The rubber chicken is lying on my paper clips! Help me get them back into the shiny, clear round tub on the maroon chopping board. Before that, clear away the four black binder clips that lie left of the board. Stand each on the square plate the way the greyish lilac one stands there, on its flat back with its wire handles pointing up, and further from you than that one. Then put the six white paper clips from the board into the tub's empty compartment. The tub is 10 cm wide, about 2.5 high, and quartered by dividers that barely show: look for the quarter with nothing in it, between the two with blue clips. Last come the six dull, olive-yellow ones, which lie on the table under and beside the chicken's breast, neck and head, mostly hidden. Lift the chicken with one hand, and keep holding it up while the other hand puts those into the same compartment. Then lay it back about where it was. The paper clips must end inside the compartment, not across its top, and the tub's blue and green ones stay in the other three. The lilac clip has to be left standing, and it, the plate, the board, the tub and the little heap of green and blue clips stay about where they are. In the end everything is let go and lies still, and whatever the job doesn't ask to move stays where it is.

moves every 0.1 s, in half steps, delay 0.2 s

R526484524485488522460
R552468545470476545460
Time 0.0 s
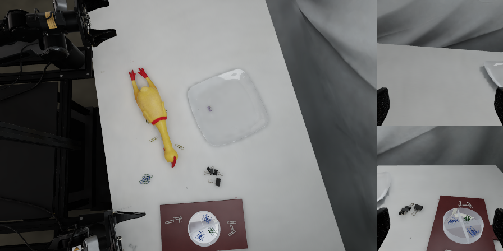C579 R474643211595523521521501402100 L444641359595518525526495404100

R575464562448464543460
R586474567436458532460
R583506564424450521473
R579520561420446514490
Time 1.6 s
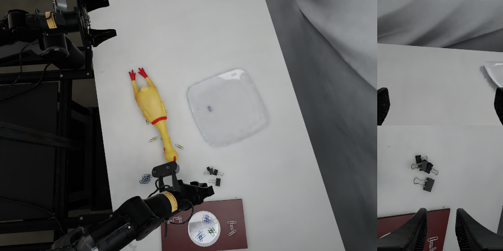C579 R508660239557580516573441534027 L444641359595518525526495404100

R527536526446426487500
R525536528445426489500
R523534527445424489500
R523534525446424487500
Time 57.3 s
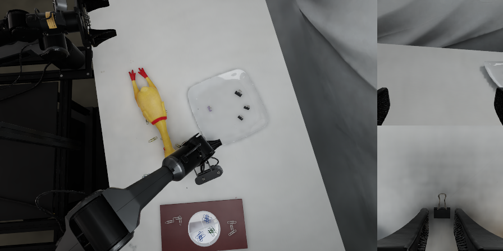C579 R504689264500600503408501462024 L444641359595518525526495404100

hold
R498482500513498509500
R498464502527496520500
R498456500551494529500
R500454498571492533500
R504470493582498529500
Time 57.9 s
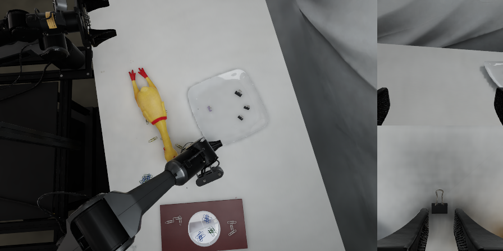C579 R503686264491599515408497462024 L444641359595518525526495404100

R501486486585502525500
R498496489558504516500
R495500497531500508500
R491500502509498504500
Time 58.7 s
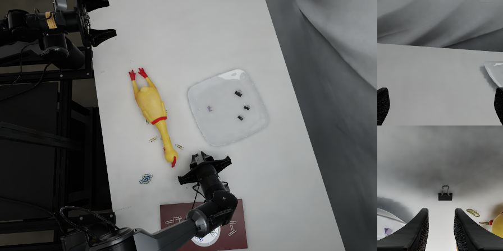C579 R505682262479579557407502463024 L444641359595518525526495404100

R494502499
hold
hold
hold
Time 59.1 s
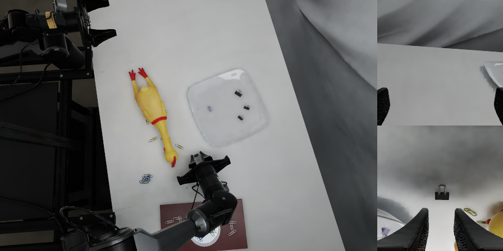C579 R504683262478579558407501462024 L444641359595518525526495404100

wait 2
R503510495
R506520491
R506524489
R508526489
R510524492
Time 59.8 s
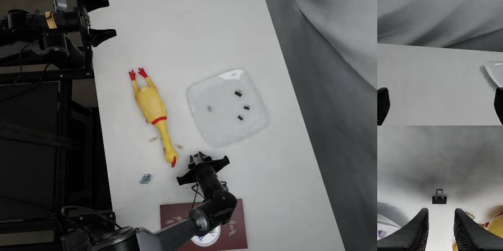C579 R504685261476578557408500461024 L444641359595518525526495404100

R509522494
R511514496
R511508496
R511506496
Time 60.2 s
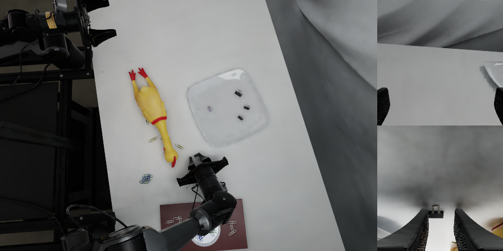C579 R503688261475578558408500460024 L444641359595518525526495404100

R511506494
R511506494
R511506494
R511506496
R509504496
R505504497
R509504496
R511504494
R511504494
R509504496
R507502497
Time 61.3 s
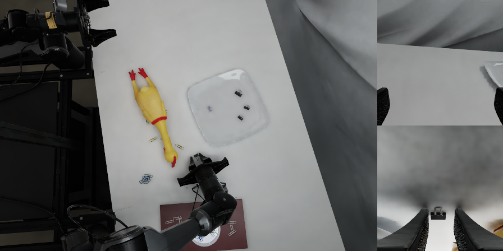C579 R504688260476578558408500461024 L444641359595518525526495404100

R505502497
R505504497500500500476
R504502499500500500476
R502502498500500500489
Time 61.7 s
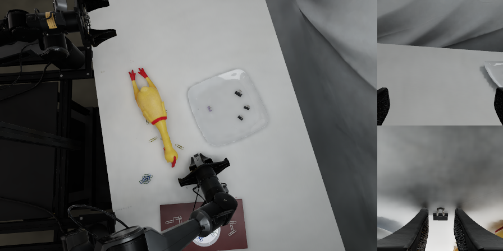C579 R505688260476578558407500462011 L444641359595518525526495404100

hold
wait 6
R500476502495490483496
R501450504491480463496
R505428507487464434496
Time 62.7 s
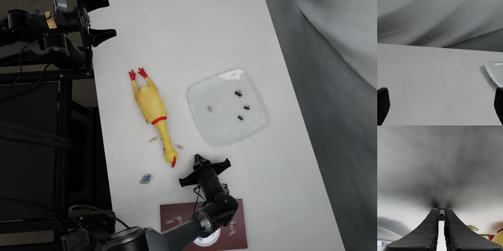C579 R506688260477578558407501462006 L444641359595518525526495404100

R503412515484450417496
R507414528482442407496
R514422533481438404496
R527440548478432406496
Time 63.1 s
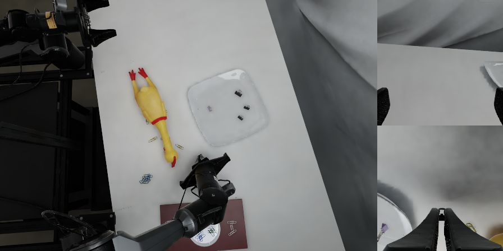C579 R508678260500588547425532442006 L444641359595518525526495404100

R537454561476430405496
R546468575474426407496
R549474581472426407496
R550486584471428410496
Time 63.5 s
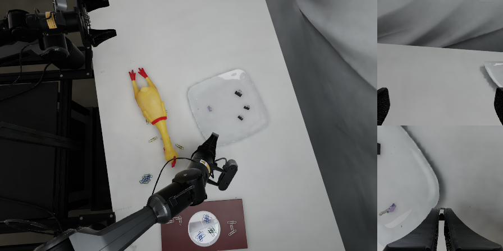C579 R515672269530586541475549416006 L444641359595518525526495404100

R552496586471430412496
R545504579473436421496
R542508572476442430496
R538512565478446436496
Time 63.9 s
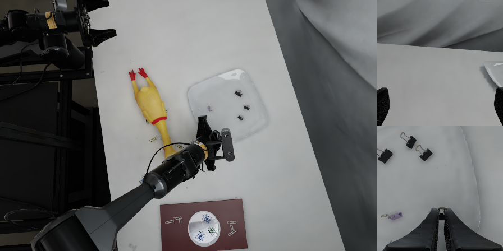C579 R523675280551575543530532410006 L444641359595518525526495404100

R534516562479450441496
R524516552485460452496
R516514542491470463496
R508510530499482477496
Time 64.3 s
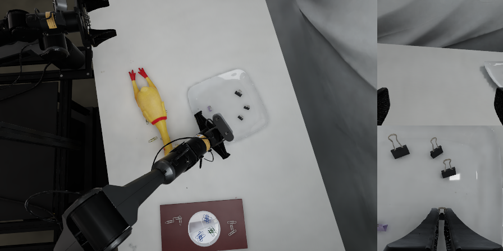C579 R529682288559564549559507420006 L444641359595518525526495404100

R505506524501490486496
R501502516501496494496
R496500509
R493500507
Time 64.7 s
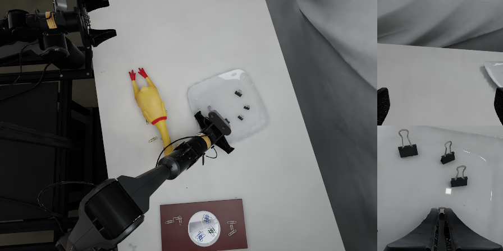C579 R531685291562558553565500424006 L444641359595518525526495404100

R491500506
R491500506
R491500506
R491500506
R493500505
R496500501
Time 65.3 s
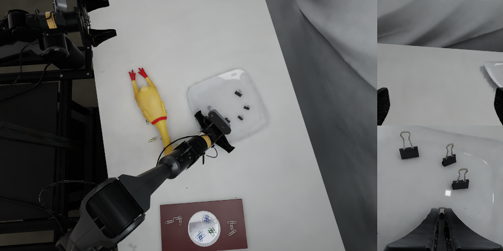C579 R531685292562558554566500425006 L444641359595518525526495404100

hold
hold
hold
hold
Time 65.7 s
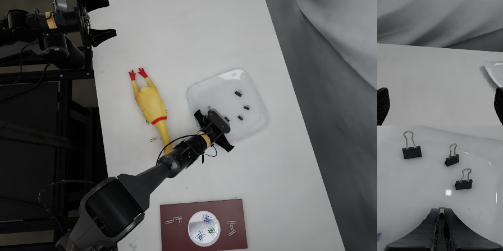C579 R531685292561558554566500425006 L444641359595518525526495404100

hold
hold
R498500500500500500518
R498500500500500500518
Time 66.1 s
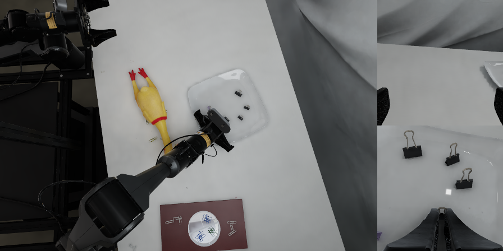C579 R531685292561558554566500425006 L444641359595518525526495404100

R500500500500500500512
R504494501
R506492501
R506494501
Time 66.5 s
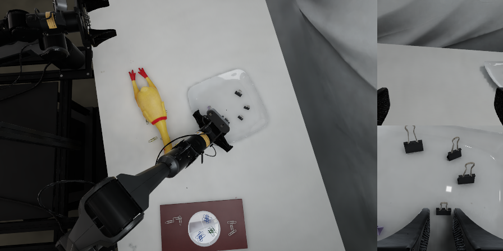C579 R530686292560560553566500425022 L444641359595518525526495404100

R497476493
R490460488
R474448466498502502500
R466444448494504507500
R446460414484506519500
R436478385478510530500
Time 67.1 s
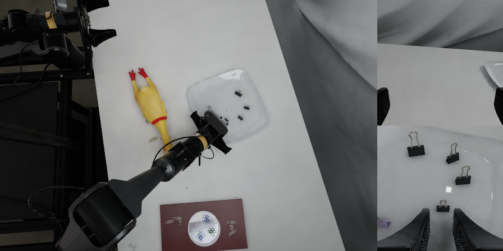C579 R526679288560561552566500425022 L444641359595518525526495404100

R426494362472516537500
R420502353471518541500
R415506348471520541500
R413506347471522541500
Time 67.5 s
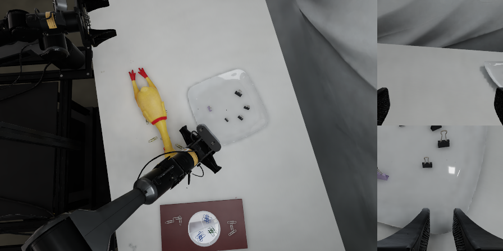C579 R514676269551577539561501421022 L444641359595518525526495404100

R410506349473526543500
R410506349473528543500
R411506347474532546500
R409506347476536548500
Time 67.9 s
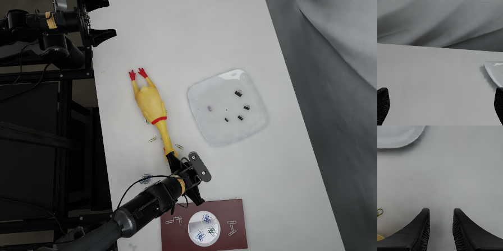C579 R500676244535591521550501413022 L444641359595518525526495404100

R406510348479542551500
R406514350481548551500
R424530382488538540500
R442544415492528529500
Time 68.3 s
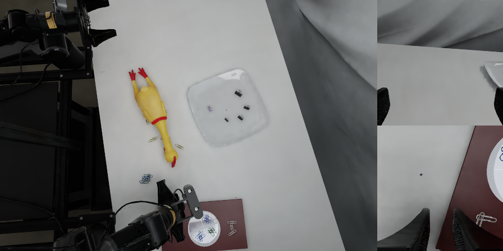C579 R486677220512599504528501404022 L444641359595518525526495404100

R466534454495512515500
R482520478496504507500
R496508491
R499504494
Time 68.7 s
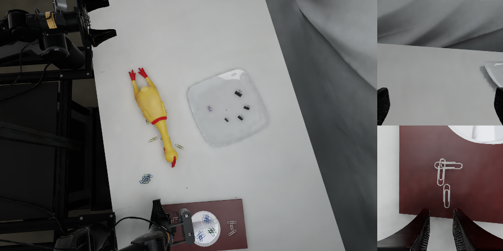C579 R479682210501600501517501401022 L444641359595518525526495404100

R499504494
R497504493
R499504494
R499502496
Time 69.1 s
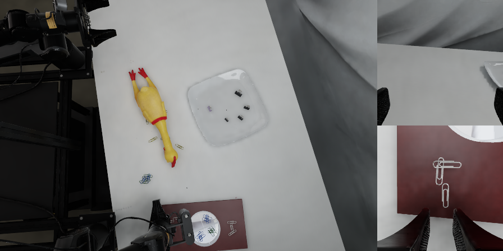C579 R479682210501600500517500401022 L444641359595518525526495404100

hold
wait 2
R510510502
R520518504
R520522504
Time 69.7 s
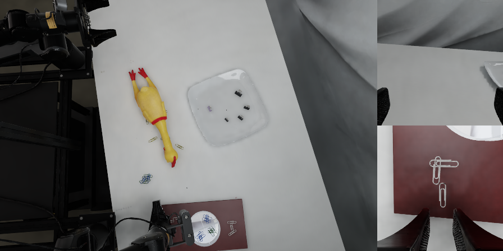C579 R479683209500600500517500401022 L444641359595518525526495404100

R520518504
R516514503
R512516502
R508510502
